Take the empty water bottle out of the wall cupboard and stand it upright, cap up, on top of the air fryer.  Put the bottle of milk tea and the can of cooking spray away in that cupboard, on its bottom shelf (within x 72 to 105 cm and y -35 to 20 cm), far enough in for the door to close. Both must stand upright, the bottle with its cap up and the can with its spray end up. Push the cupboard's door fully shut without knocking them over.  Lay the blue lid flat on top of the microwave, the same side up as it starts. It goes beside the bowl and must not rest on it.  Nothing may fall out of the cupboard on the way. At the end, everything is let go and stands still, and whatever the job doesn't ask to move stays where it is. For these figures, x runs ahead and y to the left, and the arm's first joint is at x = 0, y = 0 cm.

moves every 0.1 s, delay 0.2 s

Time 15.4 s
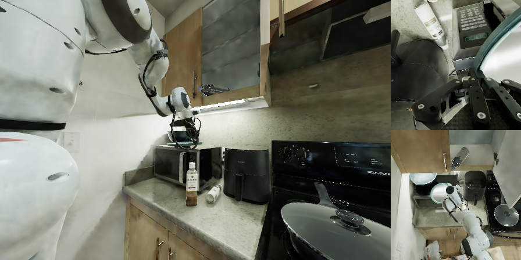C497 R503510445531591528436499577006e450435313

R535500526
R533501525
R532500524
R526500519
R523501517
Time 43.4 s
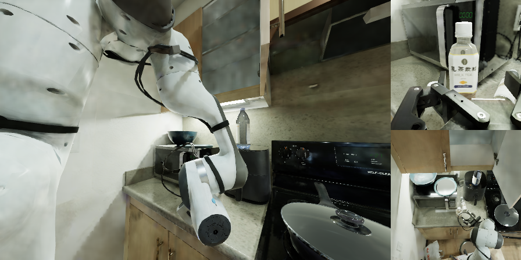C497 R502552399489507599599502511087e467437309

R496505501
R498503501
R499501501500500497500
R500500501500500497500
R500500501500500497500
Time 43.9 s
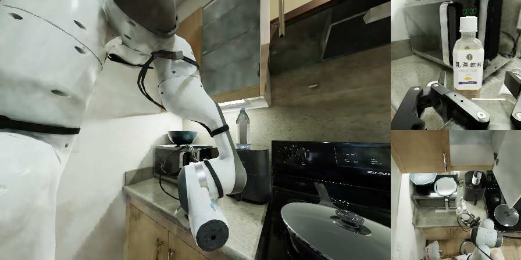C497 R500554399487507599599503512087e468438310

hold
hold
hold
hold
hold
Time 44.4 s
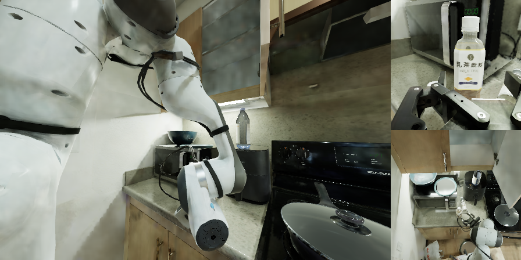C497 R499554399487507599599500513087e468438310

hold
R501500505
R500501510
R499502523
R498504535
R497506545500501500500
R495508550
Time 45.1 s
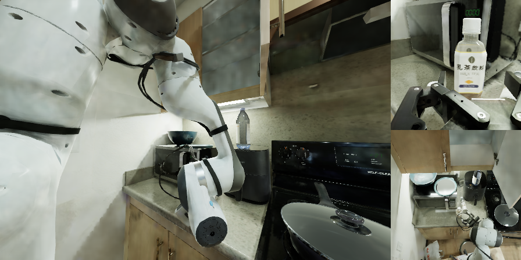C497 R499553402487506599599499513087e468439311

R498509538
R500510532
R502510529
R504508523
R503508520
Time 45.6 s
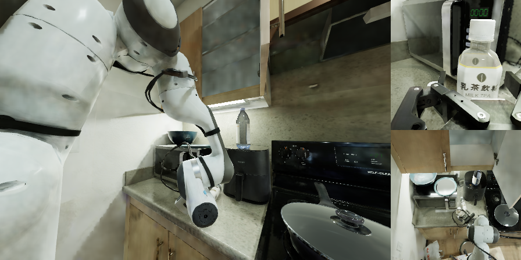C497 R496553416486506599599499514087e468441317

R503507513
R503506507
R504506504498502501460
R504505503498502501460
R503504503499502501460
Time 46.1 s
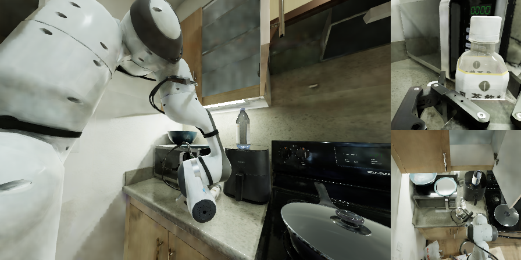C497 R496554421486506599599498514085e468442320

R503504503499502501460
R502504502499501501460
R501504502499501501460
R501504501499500501460
R501504500499500501460
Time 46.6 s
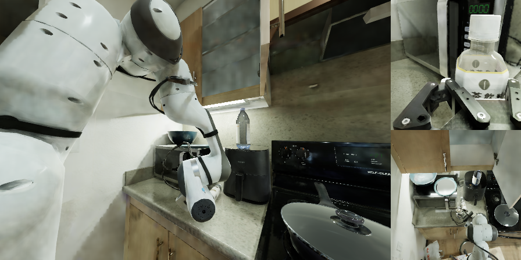C497 R497555422487506599599498513059e468442320

R501503500
R501503499
R501503499
R500503499
R499500498
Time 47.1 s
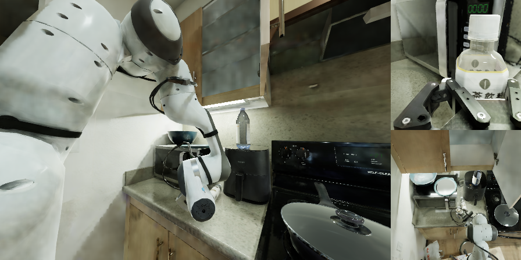C497 R497555422488506599599499512057e468442320

R499497497
R497488494
R494479491
R493475490
R492472489
R491472489
R491474490
R492476491
R492478492503499499490
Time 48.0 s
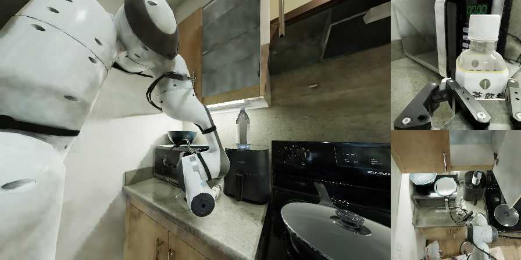C497 R497553422488509599599500512057e466440318

R493479493503499499490
R494480494503499499490
R495483496
R497487498
R499493499
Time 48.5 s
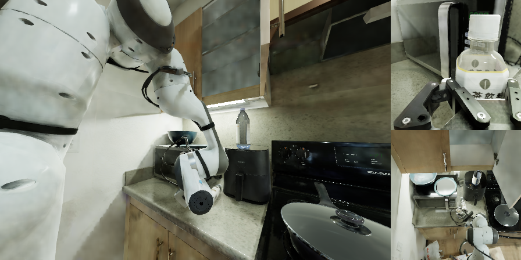C497 R496550420489509599599499512057e464439315

hold
R501502501
R501503501
R501504502
R501504502
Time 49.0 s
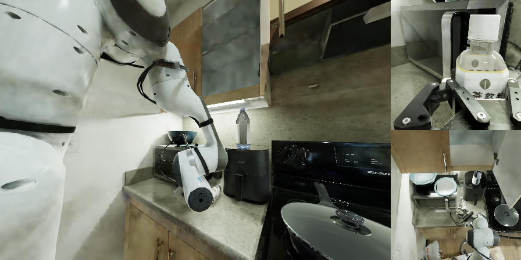C497 R495547419488507599599498512057e462437313

R501504502
R501504502
R502503502
R502502502
R503501502
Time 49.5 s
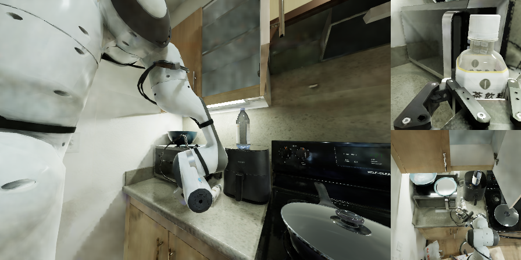C497 R494547419488507599599499512057e462437313

R503500502
R502499502
R501500502
R501500501
hold
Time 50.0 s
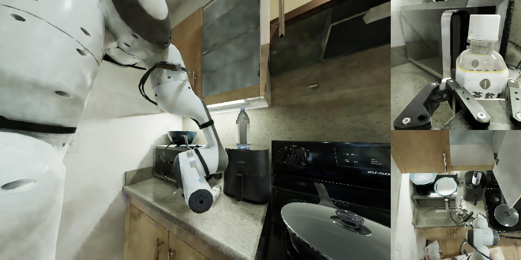C497 R495547420488507599599499512057e463438314

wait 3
R502490501
R505479503499500501490
R511457507
R515438508498500503490
R517422508497501503490
R517414507496502502490
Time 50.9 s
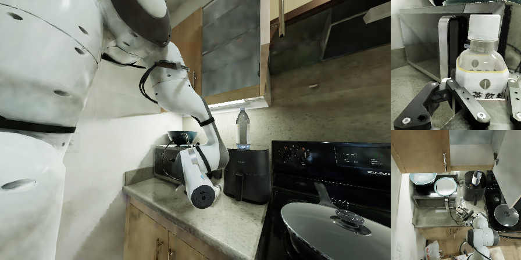C497 R497543422487506599599499513057e461437312

R514413505496502502490
R511415505496502502490
R508417506496502503490
R508420507496503503490
R508421509496504503490
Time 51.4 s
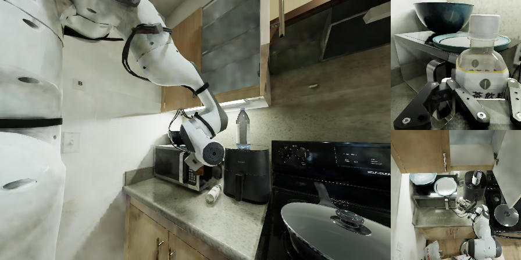C497 R505514426488508599599499512057e450431298

R508422509496504503490
R508422510497504503490
R508422511497505503490
R508422512497505503490
R508422513497506503490
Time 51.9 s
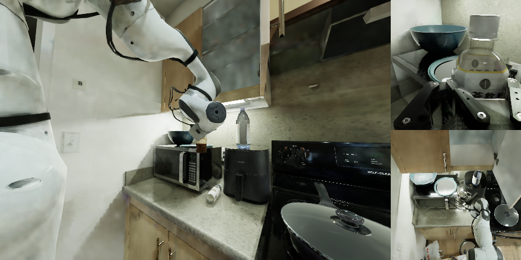C497 R510485429491511599600500509057e441429289

R508421513498506503490
R508421513499506503490
R508421514499507503490
R509421514500507503490
R508421515500508502490
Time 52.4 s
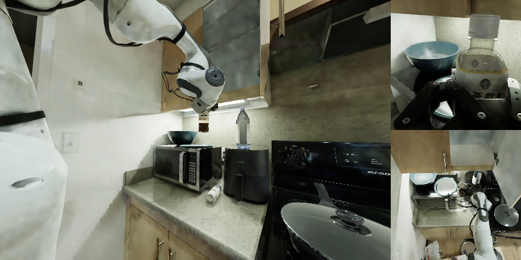C497 R513456433496513599600500504057e438429285

R508420516501508502490
R509421517501508503490
R511421519502508503490
R514422522503509503490
R516422524503509502490
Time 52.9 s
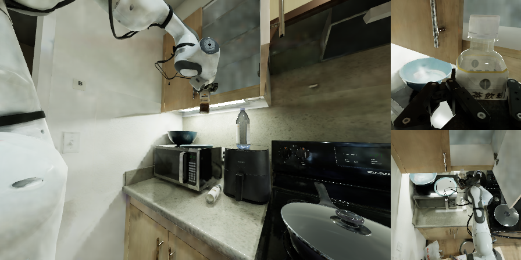C497 R515427437503514599600499497057e437429287

R519422528504510502490
R521422531505510502490
R528428540507510502490
R533433547509510501490
R538453552508508501490
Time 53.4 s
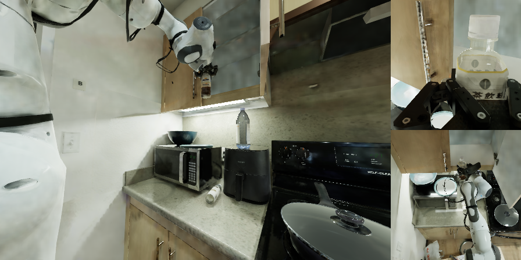C497 R518400443514512598599497486057e442430294

R540469554508506502490
R531482541507503503490
R529487540506501503490
R524488537505500503490
R517487531505500502490
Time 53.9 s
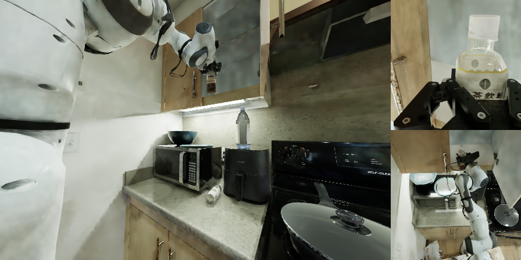C497 R529390457522508597597496478057e454434311

R514489530505499502490
R512491527504499502490
R511492525503499503490
R508493522503498503490
R506495518503498502490
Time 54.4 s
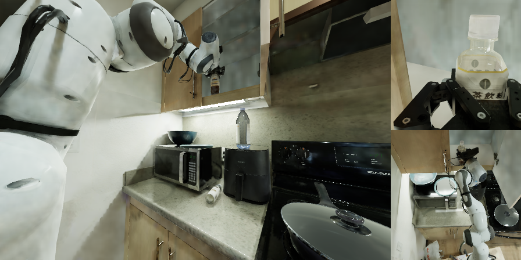C497 R537390465524507597597496476057e462441321

R503496515503498502490
R501497512503499502490
R498498510502499502490
R497500508
R496499506
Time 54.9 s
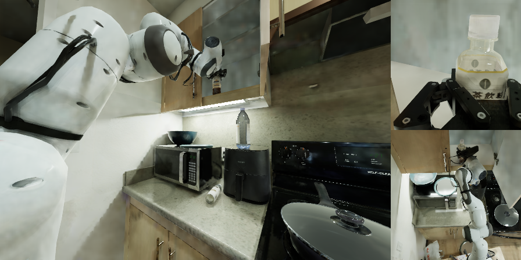C497 R540391470523506597597497477057e466445327

R496499505
R496501504
R496501504
R496501505
R496501505
R496501504
R496501504
R496501505
R496501504
R496501504
R497501503
R499501502
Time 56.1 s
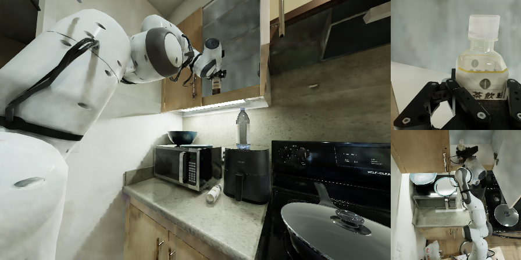C497 R540391471523505597597498477057e466446328

hold
hold
hold
R500501500500500500531
R500501500500500500531
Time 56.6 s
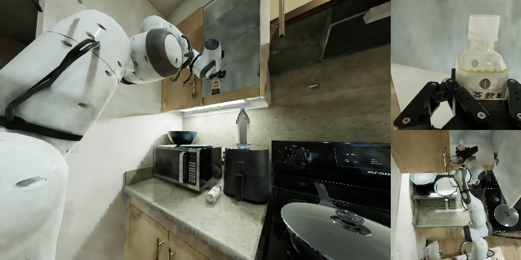C497 R539391471523505597597500477057e466446328

R500501500500500500531
R500500500500500499523
R500498498500500499513
R500496497
R500496497
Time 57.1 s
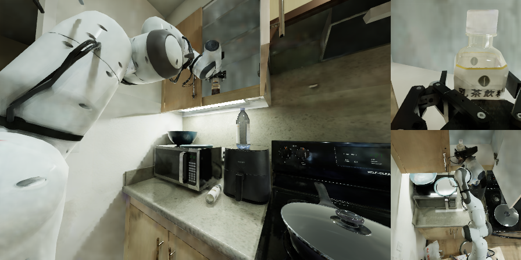C497 R540393472522505597597500478086e466446329

R500497497
R499497498
R499497498
R499498498
hold
hold
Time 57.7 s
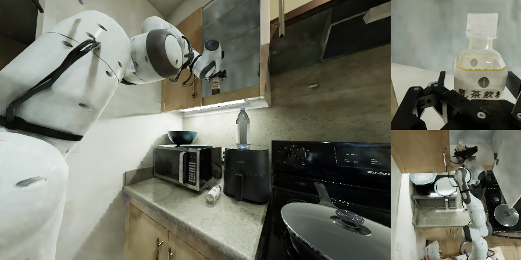C497 R539392472523504597597499477087e466446328

R499501494
R498500489
R495498475
R491497463
R491499467
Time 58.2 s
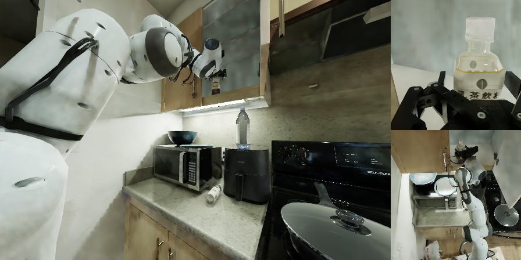C497 R539390470522503597597499478087e465445327

R487506464495499498500
R485514463493498495500
R483528466489494491500
R482539469485491487500
R482547471483489484500
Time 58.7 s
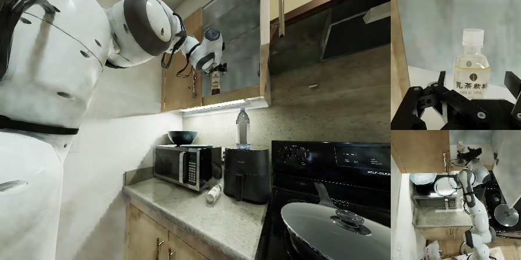C497 R537387460521503598598496480087e460438317

R482551472482488482500
R483553472483487481500
R483554471483487481500
R485554470484487482500
R486554469485487482500
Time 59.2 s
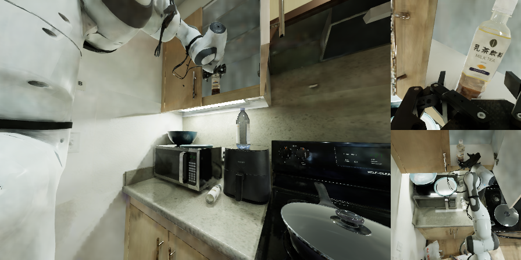C497 R530402451507519598595469499087e454433306

R490542475489490487500
R491542475490490487494
R491544475490489487494
R493539478491491489500
R495542478491490489500
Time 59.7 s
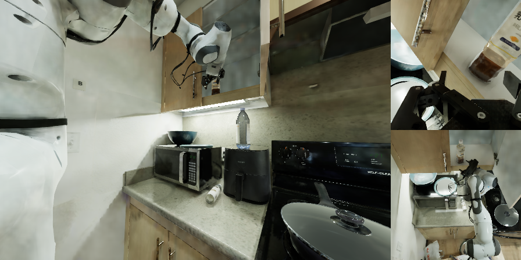C497 R526416445499531595587453516083e450431301

R495545478490489487500
R496541479491490489500
R498545479490490488495
R498548479489489487495
R499545480490490488500
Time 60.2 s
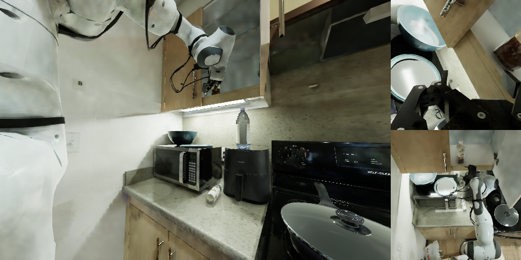C497 R524429441491540591575442532080e448431298

R501548481489489487500
R502551481489489486500
R503548482490490487500
R504550483489489487495
R505553484489488487495
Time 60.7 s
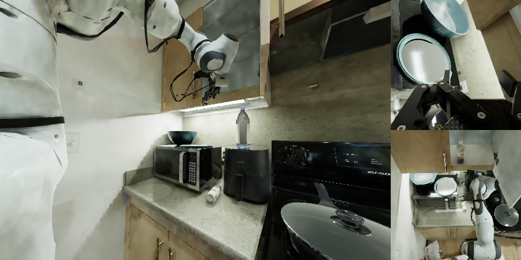C497 R523444437486549586559434547076e448431298

R506549485489489488500
R508551486489488488500
R508553487489487487500
R509550488490488488500
R509552488490488487500
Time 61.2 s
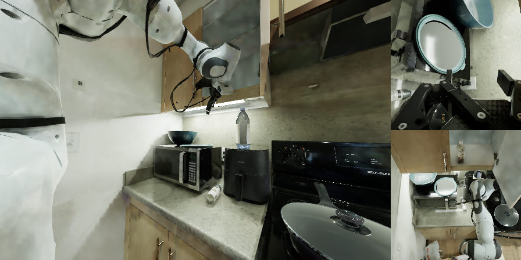C497 R523460434482559579540431561071e449431298

R509553488489487487500
R509550488490488488500
R509551488490487488500
R509553489489486487500
R508549489490487488500
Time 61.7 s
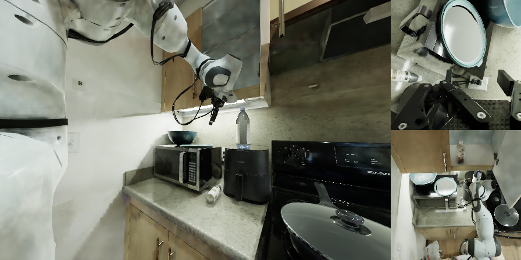C497 R525476432481568570519432571071e452432301

R508551490490487487500
R509552490490487487500
R509548491490488487500
R511550492490487486500
R511551492491487485500
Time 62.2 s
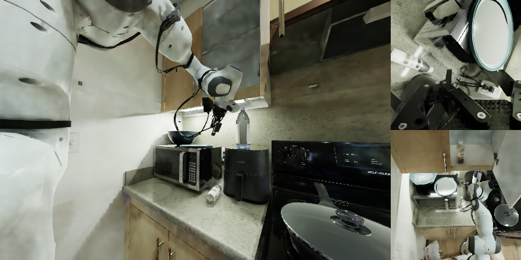C497 R526493429480577560497438578071e455433304

R511548493491488486500
R511550493491487486500
R511551492491486486500
R511547493492487487500
R511549493491487486500
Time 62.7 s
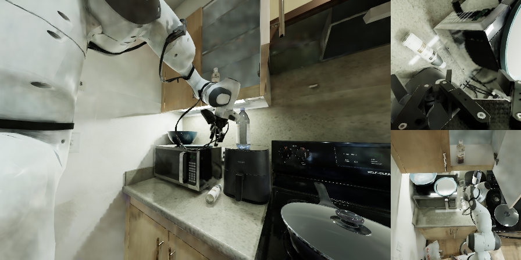C497 R528511427483585549472448581071e459435308

R511550493491486486500
R510546494491487487500
R509548495492486486500
R510550495491485486500
R509545495492486487500
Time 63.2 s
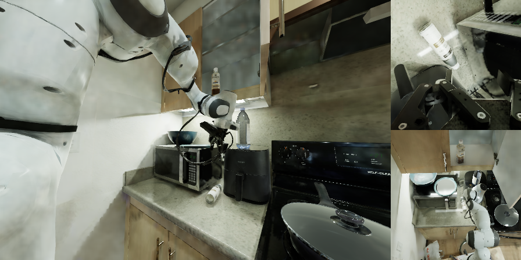C497 R530525426487590541454458578071e462437312

R508547496492485487500
R508548497492484486500
R507544497493486487500
R505547498492485487500
R503548500492484486500
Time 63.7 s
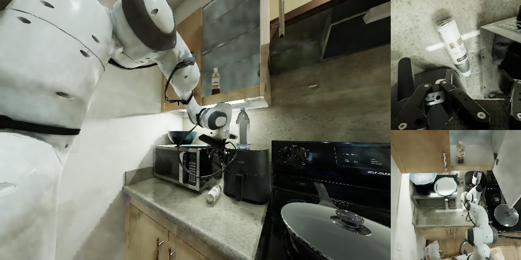C497 R531541425493595532436472571071e465440317

R503544500493485487500
R501543502494486488500
R501539502494487489500
R502534502495488490500
R503529501495489491500
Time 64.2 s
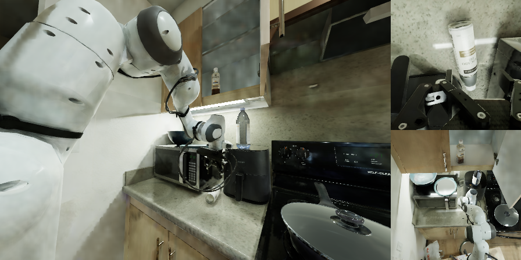C497 R530557426501597524421485560071e467443323

R504523501496491492500
R505519500496492493500
R505516499497494493500
R505514499497494494500
R505513499497495494500
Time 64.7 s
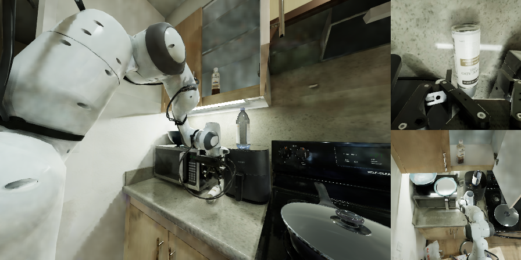C497 R528566427505598521415493552071e469446327

R504513499497495494500
R505513500497495494500
R505511499498496495500
R505508499498497495500
R506506498498498496500
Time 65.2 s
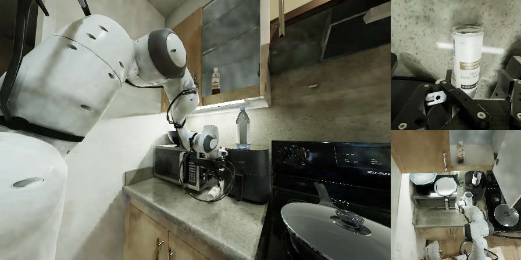C497 R527570428507598520412496548071e469448329

R506504497498498496500
R506503497499498496500
R507503497499498496500
R505503498499499497500
R503503498
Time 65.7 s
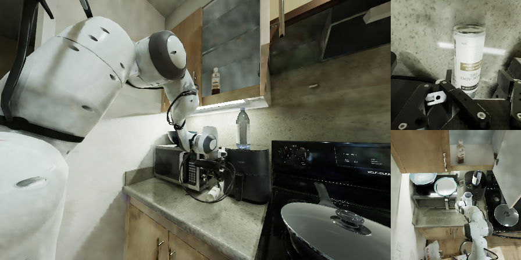C497 R528571428508598519411498546071e469448329

hold
hold
hold
hold
hold
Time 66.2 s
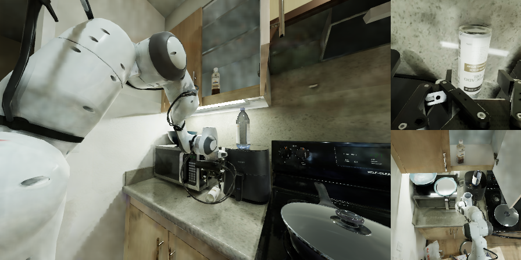C497 R529572428510598519410501545071e469449330

R500502501
R500505502
R502513505
R503521508
R505528511
R507532514
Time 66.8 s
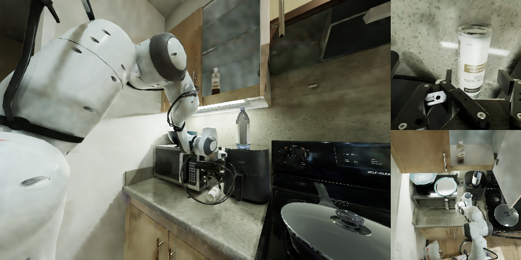C497 R529573428510598519411501545071e470449331

R508530515
R509527516
R508520514
R507515512
R506508510
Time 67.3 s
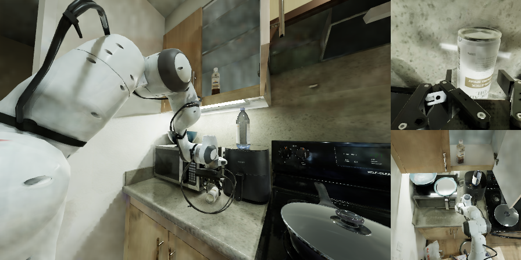C497 R530584430510598518411501545071e473455336

R506504508
R505501507
R505500507
R504500506500500500460
R504500506500500500460
